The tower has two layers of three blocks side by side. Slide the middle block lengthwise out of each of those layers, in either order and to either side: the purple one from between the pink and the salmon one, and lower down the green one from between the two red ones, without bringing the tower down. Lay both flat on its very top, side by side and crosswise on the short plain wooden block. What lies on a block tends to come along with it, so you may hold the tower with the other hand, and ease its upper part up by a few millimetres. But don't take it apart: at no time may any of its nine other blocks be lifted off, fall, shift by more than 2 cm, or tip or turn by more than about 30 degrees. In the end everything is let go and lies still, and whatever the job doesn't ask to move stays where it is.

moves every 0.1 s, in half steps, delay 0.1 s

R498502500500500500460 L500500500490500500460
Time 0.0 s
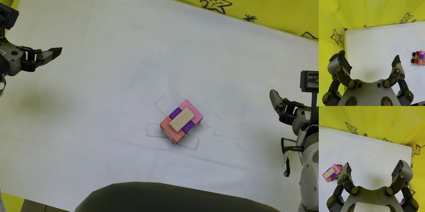C579 R574706300502558582600500498122e562701177 L436702329538557572590496456121e425697213

R496502499500498500460 L500502500482498500460
R491506498502496500460 L503496503474498502460
R487508497502494502475 L502498502467500501475e439480557
R482512494500492502486 L503492503467500501487e400464558
R480514494502490502495 L496500501464500504500
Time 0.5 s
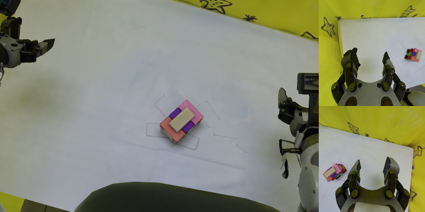C579 R572706300500557582600500500069e562701176 L436703328538570561590487459069e420695221

R478518493502488502500 L500500500464500504500
R475522489502488502500 L494502499463500507500e375402561
R473520490502488502500 L494502499463500507500e396394565
R469524489502486502500 L490502502464498506500
R467524489504484501500 L494500501464498506500
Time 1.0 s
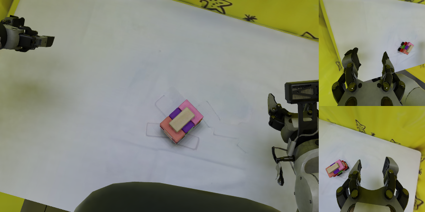C579 R566710298490553584599501511065e563700170 L436703327536588531591474468065e389673237

R464526488502484502500 L496500501464498504500e464398568
R464528486503482503500 L498502498464498504500
R460526487505482503500 L500506498464498506500
R462530486504482501500 L518512490464498504500e510422563
R460530487504482501500 L526516486464498504500
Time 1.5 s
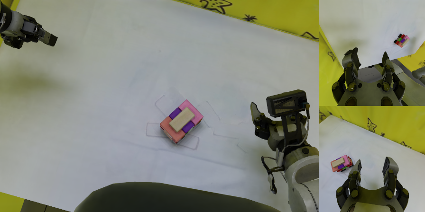C579 R557714296477549584597502525065e564698165 L438704326534594504592467478065e384654252

R462530486504482501500 L536524479464496506500
R460530485504480501500 L550530474464494506500
R464528486502482502500 L555534473469490507500
R466526487502484502500 L553534473475484508500
R475520491502488502500 L544526476483488506500
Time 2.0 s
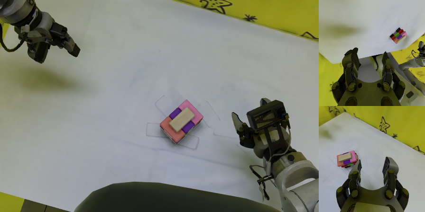C579 R546720293462544581591502542065e566697162 L450711319532591475594466497065e392643266

R477520491502488502500 L546528475487486507500e517496512
R475518491502488502500 L551534472490480509500e513496511
R475520491502488500500 L549530472492482510500
R476518493502488500500 L551530472496482509500
R476516493504488501500 L556536469498480509500
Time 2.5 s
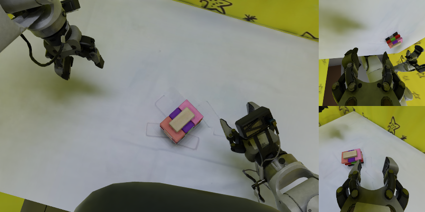C579 R540724291453541578586501551065e568696162 L462719313530591472595474516065e397644269

R476514493504490501500 L556534465498480509500
R478518493502490502500 L556532467496480509500e517516504
R476516493502488502500 L558534466496480509500e524474523
R480514494502490500500 L551532470498482511500
R480514494502490500500 L545532473499478515500
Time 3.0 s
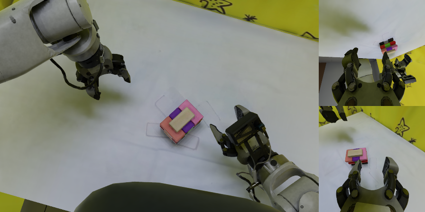C579 R534728289445538575581501559065e570696163 L477727306529592475591481536065e402646271

R480514494502490502500 L547534473500476516500
R485512495502492502500 L537530475499480515500e547466528
R487510495502494500500 L533526476497482513500e544480521
R487510495502494500500 L531524483499480513500
R487508497502494500500e522496507 L533520482498484511500
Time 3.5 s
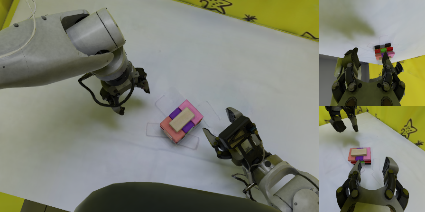C579 R530730288440535571576500565065e571696164 L487735300523595479584492554065e411636278

R491506498e524496507 L523514484497490505500e527494508
R493506497500496500500 L518512488499488506500e527486510
R493506497 L509510496502486510500
R496504499500496500500 L514508491499488506500
R496502499 L515508493499490504500
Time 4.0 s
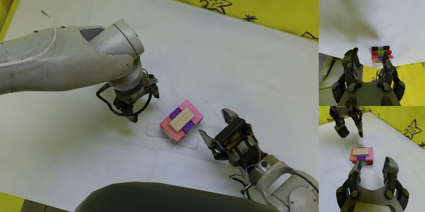C579 R528731287437535570574499567065e574696165 L492738297519596481576497565065e418636280

R496502499 L513508493499492504500e533474511
R496504499 L509506494499494504500e533466511
R498504498500498500500e515496505 L502504502
R498504498e517496504 L504506501
R498504498 L508504498
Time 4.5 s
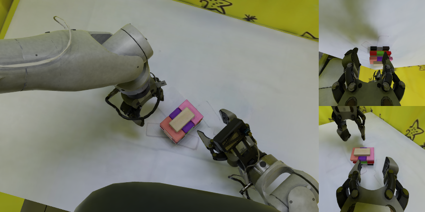C579 R527732287436535569573499568065e575696166 L495739296518597481573500569065e423633281

L503504497e517482504
Le515482505
L497500503
hold
hold
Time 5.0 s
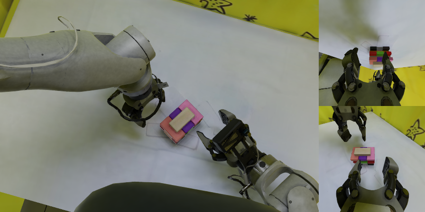C579 R527732287436535569573499568065e576696166 L496740295517597481573500569065e426631282

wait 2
R490510510 L512510489
R478518519 L524522478
R472516523 L524522470
R476510522 L519514473e525496502
R485504516 L514506480e525486502
R490500510 L509502488
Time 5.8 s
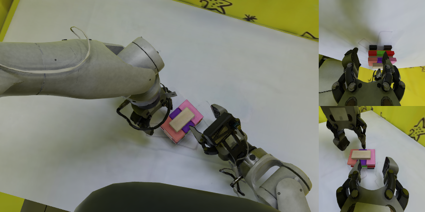C579 R523736291436535569573499568065e574697170 L500744291518597481572500569065e430632282

R495500505 L510500490
L511500487
L511500487
L511500487
L510500490e517486502
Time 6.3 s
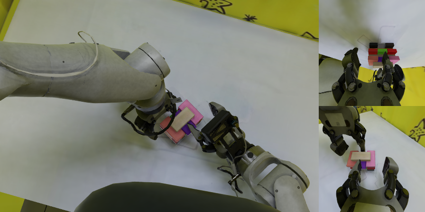C579 R522736292436535569573499568065e573698171 L503744288517597481572500569065e433631282

L508500490e517484502
R518496480 L498478502503502503500
R538492459 L494458510505502505500
R522500446500500500488 L506462525512502509505
R498512445500500500488 L518476535518500514505
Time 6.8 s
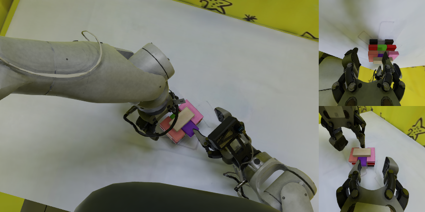C579 R525735288436534569573499568063e575696167 L503740289514598484573501569066e436626282

R490510465500500500492 L519490520510502508500
R484516477500500500492 L525494511510502508507
R480518484500500502493 L528498508513500511507e556488493
R480520482 L531498501510502510505e554488492
R488512492 L518500500510500508500
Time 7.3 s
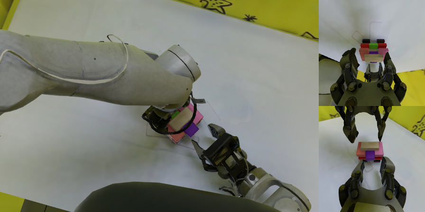C579 R522738281436534569573499568047e575694161 L509737292505600494573500568076e445623282

R493506497 L515502493507500505500
R494504499 L513500487505502503500
R496504501 L512500489503500503500
R496502501 L510500490503500503500
R496502501 L512500491
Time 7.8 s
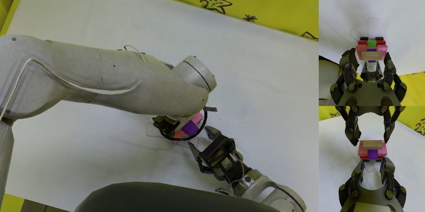C579 R521740280436534569573499568047e574695161 L512738290500600499573500569076e452622281

R497500503 L510500490
L510500490
L506500492
L505500495
hold
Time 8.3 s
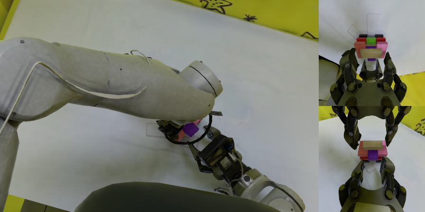C579 R520740280436534569573499568047e574695162 L514738289500600500573500569076e454622280

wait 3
R497502505500496500500 L500502500
R496502509500494500500 L498504500
R498498509 L498504500
R499498504
R498500500500498500473 L498502500500498500475
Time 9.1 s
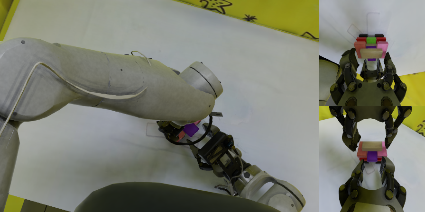C579 R520740282435534568572499570047e574696164 L514738289500600500573500568076e454623280

R498500500500498500473 L498502502500498500475
R500500500500500500483 L498500500500500500484
R500500500500500500492 L498500500500500500492
R500500500500500500492 L498500500500500500492
R500500500500500500492 L500500500500500500492
L500496500
R500498500 L500494500
R503498495 L500494500
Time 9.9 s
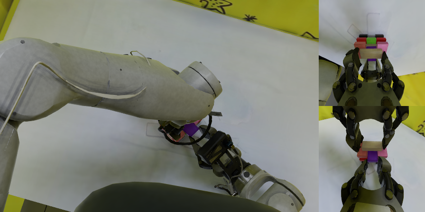C579 R520740282434534567571499570028e574695164 L514738289500600500572500569060e453623280

R506498492 L500496502
R517498484
R524498478
R530500471
R532500468
